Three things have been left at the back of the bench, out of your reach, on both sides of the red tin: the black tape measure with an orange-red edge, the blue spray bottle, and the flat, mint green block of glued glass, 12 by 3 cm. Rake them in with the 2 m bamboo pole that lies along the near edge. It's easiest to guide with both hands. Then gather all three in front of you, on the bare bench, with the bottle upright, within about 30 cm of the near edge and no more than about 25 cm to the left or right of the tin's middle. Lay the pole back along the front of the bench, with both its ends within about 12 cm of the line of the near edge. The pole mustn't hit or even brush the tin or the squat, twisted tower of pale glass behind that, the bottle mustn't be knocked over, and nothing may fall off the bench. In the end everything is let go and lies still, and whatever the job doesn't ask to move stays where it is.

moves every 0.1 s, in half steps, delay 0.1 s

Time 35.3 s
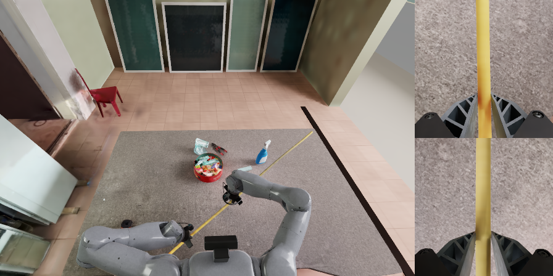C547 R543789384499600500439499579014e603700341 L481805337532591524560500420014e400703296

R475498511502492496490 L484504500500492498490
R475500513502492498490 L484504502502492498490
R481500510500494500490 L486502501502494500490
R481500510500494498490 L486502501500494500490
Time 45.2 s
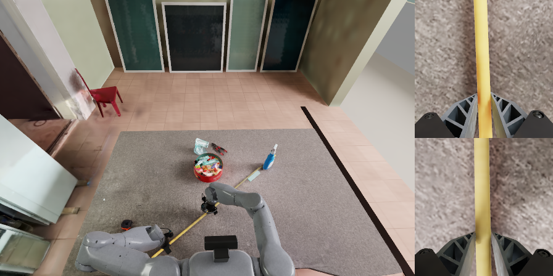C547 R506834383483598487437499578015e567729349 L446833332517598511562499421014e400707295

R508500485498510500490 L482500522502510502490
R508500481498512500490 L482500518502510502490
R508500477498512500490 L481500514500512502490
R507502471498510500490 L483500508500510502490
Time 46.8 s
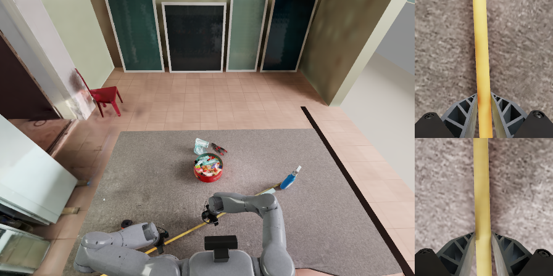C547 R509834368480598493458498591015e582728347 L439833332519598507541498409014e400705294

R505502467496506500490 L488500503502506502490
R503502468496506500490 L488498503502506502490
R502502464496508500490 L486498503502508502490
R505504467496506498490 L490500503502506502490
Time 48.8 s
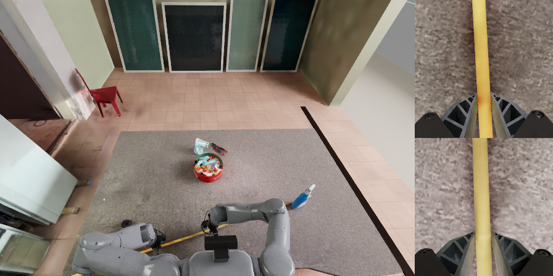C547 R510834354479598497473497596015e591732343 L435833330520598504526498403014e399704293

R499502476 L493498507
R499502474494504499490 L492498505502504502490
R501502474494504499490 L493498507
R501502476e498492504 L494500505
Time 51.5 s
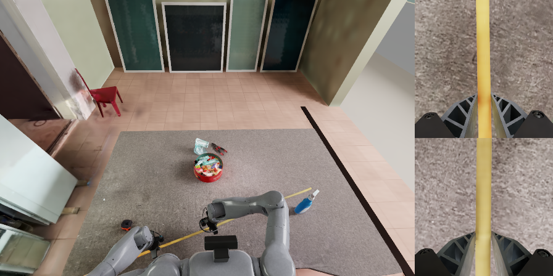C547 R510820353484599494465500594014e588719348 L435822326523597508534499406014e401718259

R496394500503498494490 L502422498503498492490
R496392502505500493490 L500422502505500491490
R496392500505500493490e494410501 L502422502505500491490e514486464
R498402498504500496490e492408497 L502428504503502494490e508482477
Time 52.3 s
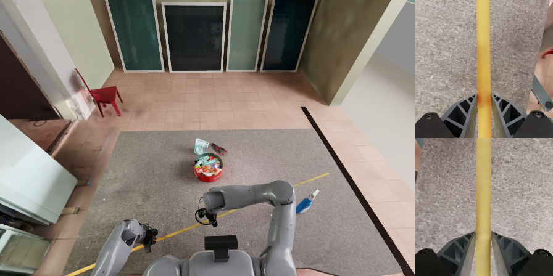C547 R510784351493600498470500595015e588693347 L435795327533594510530500405014e405717247

R507486475502516500490 L497490526500520500490e479478544
R508494481502508500490 L500496516500514500490e485478532
R507500475500510498490e493472493 L501502512500514500490
R507504469500516500490e491472493 L501504514498518500490
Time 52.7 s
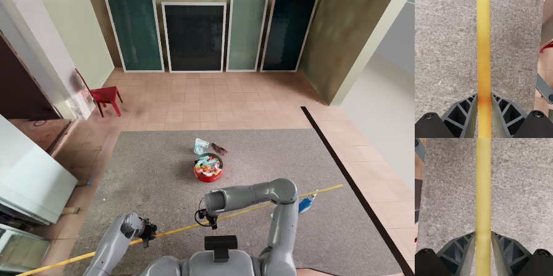C547 R511781348493600499481500598015e587686345 L434793332534594507520501402014e402714253

R505504475500510500490 L501502512498514500490
R508510477500504500490 L506508503498510500490
R509516475498504500490e491482495 L508514497498508500490
R509520469498506500490e485474494 L509516493498510500490
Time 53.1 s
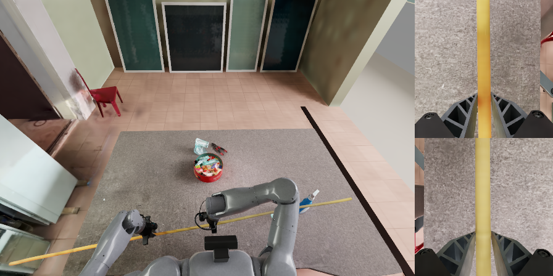C547 R512783344492600500489499599015e586683345 L434794335534594504512500401014e400713258

R509518475500504500490 L510514495500510500490
R509522475 L511516489498506502490
R509524475498502502490e483482496 L510518485
R511526473e477472494 L512518485498504500490
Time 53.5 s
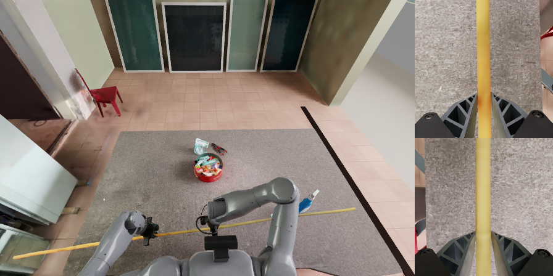C547 R513787340491600501492499600015e585681344 L434797334532595503508501400014e400713260

R512522479 L513516487498504500490e498490504
R512524477498500500490 L512518483
R511526473 L512518483498504502490
R510520477e482486498 L511512487
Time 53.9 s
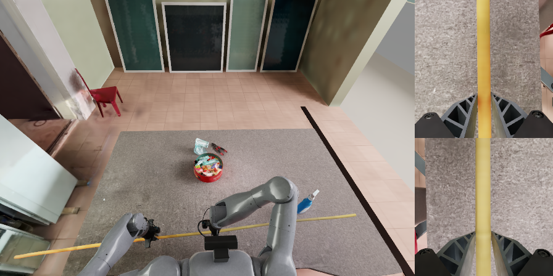C547 R515792337489599501493498600015e582678344 L436801332531595503507501400014e400712260

R508520477496500500490e478484498 L510512485
R510522481498500502490 L512516485498504500490
R511526475 L514518480
R511526475 L514518480498502502490
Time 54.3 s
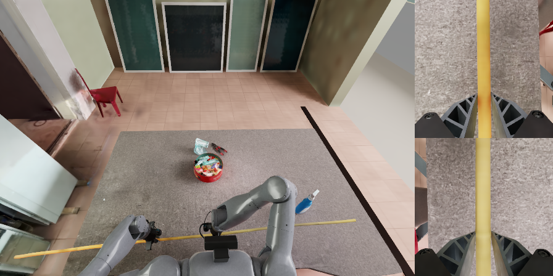C547 R516796335488599501494499600015e580678344 L437803330530595502506501400014e400711260

R512526477 L514518480
R511526475498500502490 L514518480
R509526475 L514518480498504500490
R508518477 L510514483
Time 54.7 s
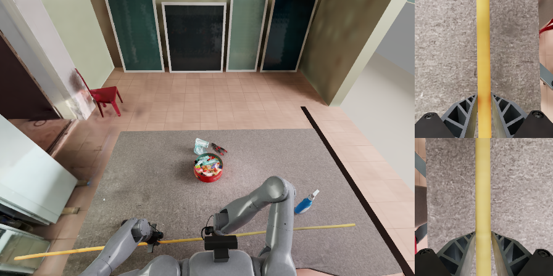C547 R518801332486599501494498600015e580682346 L439808327528596503506501400014e400711260

R508520479496500502490 L510514483
R510524479 L512516483498502502490
R511526475 L514518480
R511526475 L514518480
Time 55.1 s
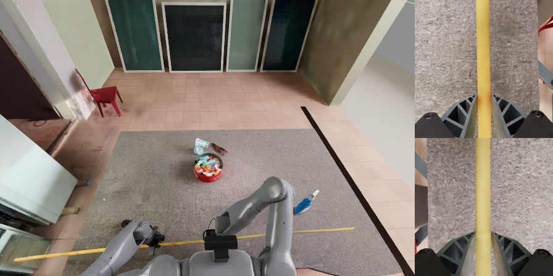C547 R519805330485599501495498600015e581685347 L439810326527596502506501400014e400711260

R509526475496500502490 L514518480498502500490
R511526473 L514518480498502502490e497490512
R511526473 L514518480e497490514
R508518477 L510512483
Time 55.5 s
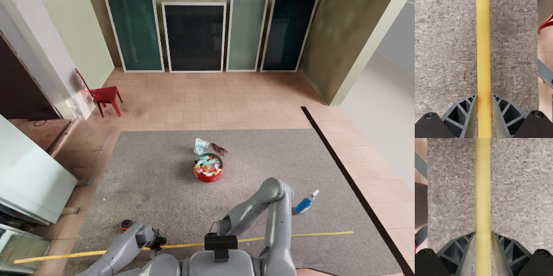C547 R520810328484599501495498600015e581689348 L441814323525597503506501400014e399710261

R508518477498500502490 L510512483496504500490
R510522479 L512516485
R511526473 L516518480498502500490
R509526475496500502490 L514518480498502502490
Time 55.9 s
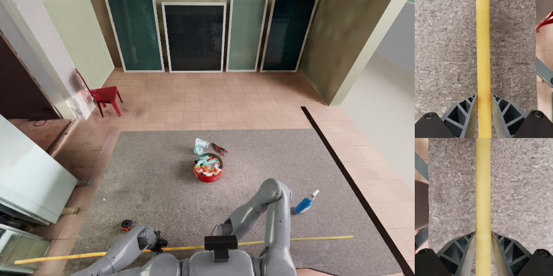C547 R522815325482598501495498600015e581694349 L442817321524597502505501400014e399709264

R509526475 L514518480
R510526477 L514518482
R510524477496500502490 L512516481498502500490
R508524477 L512516483
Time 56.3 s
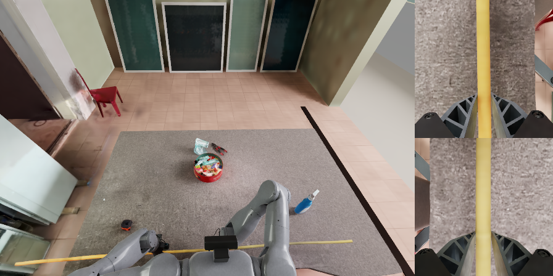C547 R523819322481598501495498600014e581698350 L444821319522597502505501400014e398709265

R510524479 L512518485498502500490
R508524479498502500490 L512518485
R508522481e506530501 L512518483498502500490
R506520481 L510516483
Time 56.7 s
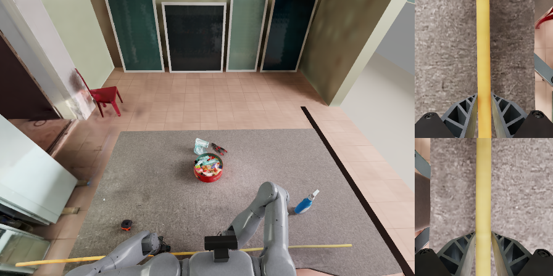C547 R524824320480598501495498600014e581703350 L445824317521598502504501400014e398710268

R506518483496502502490 L510512485
R505516487 L509512489498502500490
R505514487 L507512489
R503514490 L507512489
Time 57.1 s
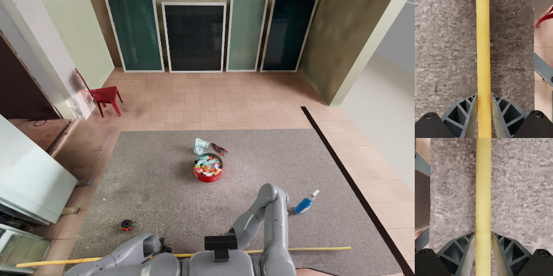C547 R525827318478598500496499600014e582706350 L446827315521598502503501400014e398710270

R501514490 L507512489
R501512490 L505512491
R501508492 L505508491
R501508492 L505508491
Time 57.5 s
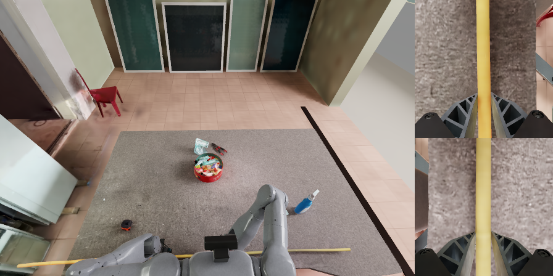C547 R525830318478598500496499600014e581709351 L446829315520598502503501400014e398710273

R501508492 L505508491
R501508492 L505508491
R501508494 L505508493
R501508494 L505510493
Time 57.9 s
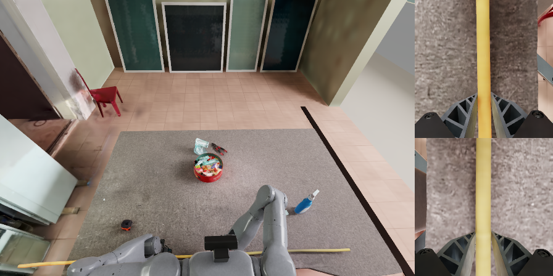C547 R525831318478598500496499600014e581710351 L446831315520598502503501400014e398711274

R501508492 L505510491
R501508492 L505508491
R499508492 L505508491
R499508494 L505508491
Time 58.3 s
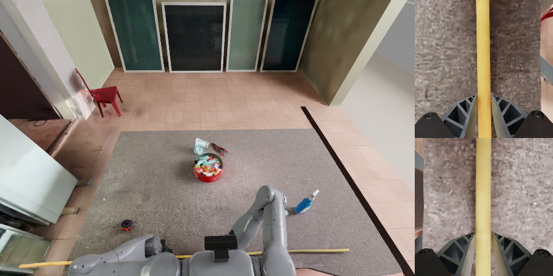C547 R526833318478598500496499600014e580711351 L446832315520598502503501400014e398711277

R499506492 L505508491
R501504494 L505506491
R501504492 L505506493
R499504494 L503504494
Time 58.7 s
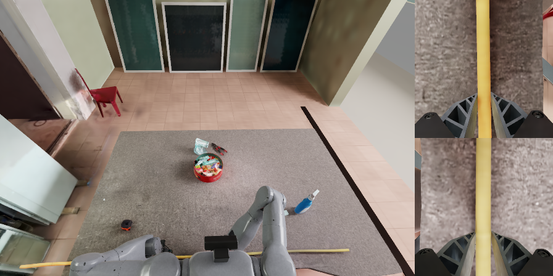C547 R526834318479598500496499600014e580712351 L446834315520598502503501400014e398711278

R499502492 L503502492
R499500492 L505500491
R499498494 L505500491
R499498494 L505500493
R499500494 L505500493
R499500494 L503500494
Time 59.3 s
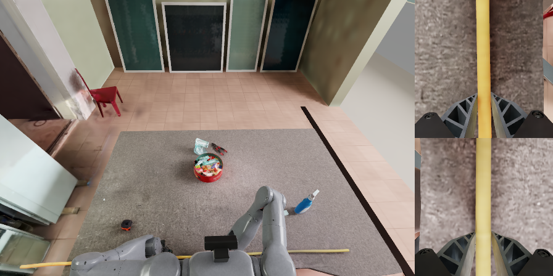C547 R526835317479598500496499600014e580713351 L446834315520598502503501400014e398711279

R500498496 L504500496
L504500498
hold
R500500500500500500540 L502500500500500498540
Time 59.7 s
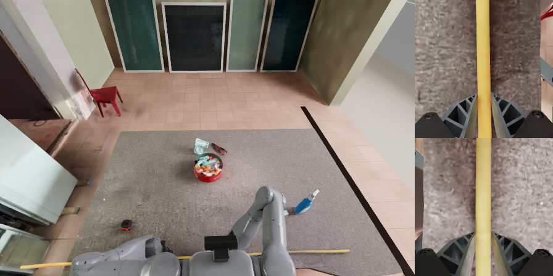C547 R526835317479598499496500600014e580713351 L446834314520598501503500400014e398711279

R500500500500500500540 L502500500500500498540
R498500500500500500540 L498500502500500502540
R500500500500500500540 L496500502500500502540
R500500500500500500526 L500500502500500500526
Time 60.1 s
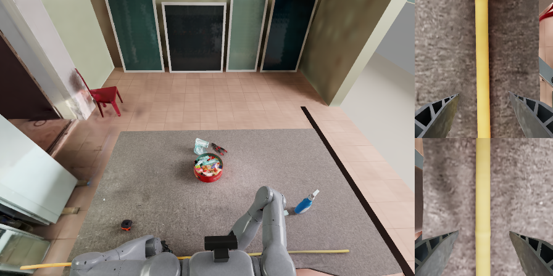C547 R526835317479598499496500600064e580713351 L447834314521598501503500400063e398711279

R500500500500500500511 L498500502500500500512
hold
hold
hold
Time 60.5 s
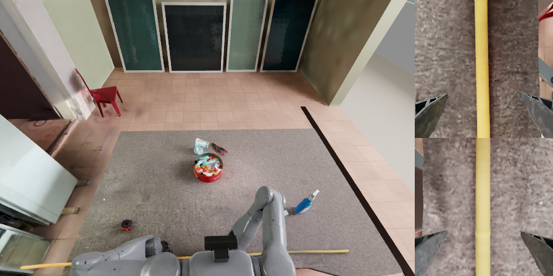C547 R526835317479598499496500600082e580711351 L447834314521598500503500400082e398711277

hold
R500480500 L500480502
R500462500 L500462502
R498428500 L500428504
R498402502 L500402504
R496414504 L503416510
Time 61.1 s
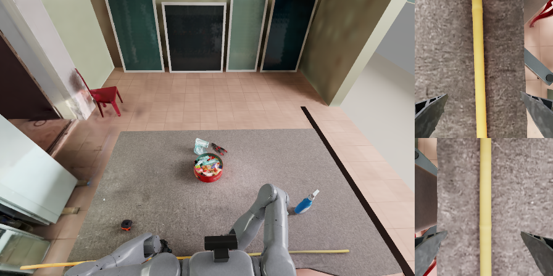C547 R526824316479598499496501600082e582705350 L446824313520598498502498400082e398710269

R499440506 L501442510
R500470502e519482492 L498472504
R498490502e514500497 L498492502e500490498
Le498490504
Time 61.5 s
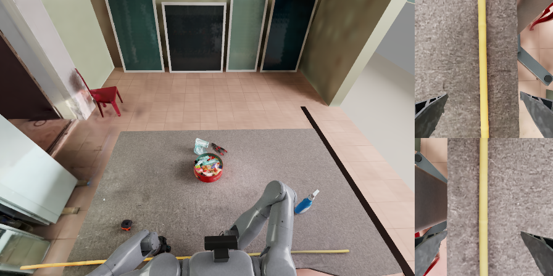C547 R526814317479598500496500600082e587696348 L446814314521598501503500400082e400709258

L504500496
hold
hold
hold
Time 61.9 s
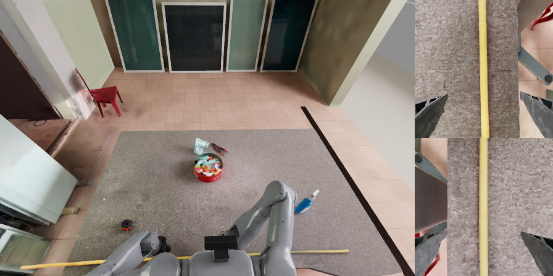C547 R526814317479598499496500600082e587697348 L447814314521598501503500400082e400708259

hold
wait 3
R497502508e502500500
R487506533503504508500e510502497
R475512573508508515500e519504494
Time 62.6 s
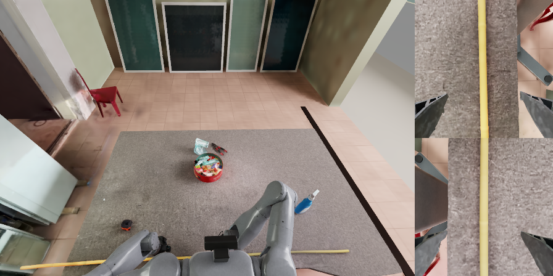C547 R525814318477597499496500600082e588697348 L447814314521598500503500400082e400708259

R477518607510510517500e531506491
R486518636512512521500e539508486
R503516661514510523500e548508481
R534516675516506518500e554510476
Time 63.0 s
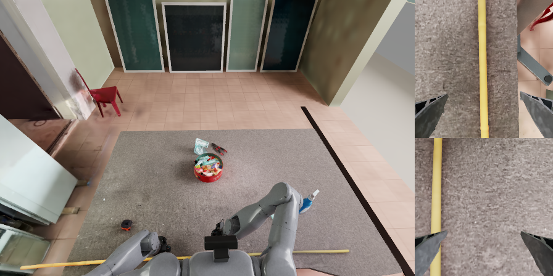C547 R519817344461592508501491600082e595698345 L447814314521598500503500400082e400708259

R571514680519500512500e556512474
R615514673521496504500e557512470
R657516654515492494500e559514466
R698520628512490483500e558516462
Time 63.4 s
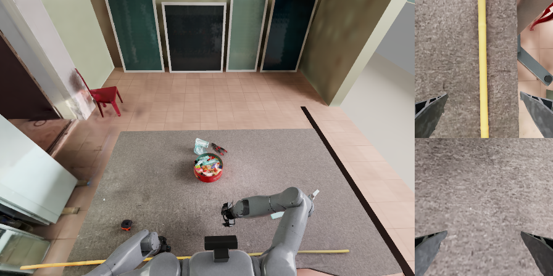C547 R535819374455588516496480598082e605700340 L447814314521598500503500400082e400708259

R733522596507490475500e554514460
R757520558501490468500e550514459
R768514526494492460500e546512459
R759504495488494461500e538512462
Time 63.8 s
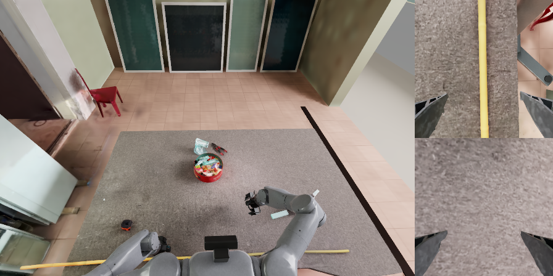C547 R589823390475596512479482596082e616703332 L447814314521598500503500400082e400708259

R736494473486498463500e533510466
R703488461485500467500e527508471
R651486462487502475500e518506478
R590490476492502485500e511504487
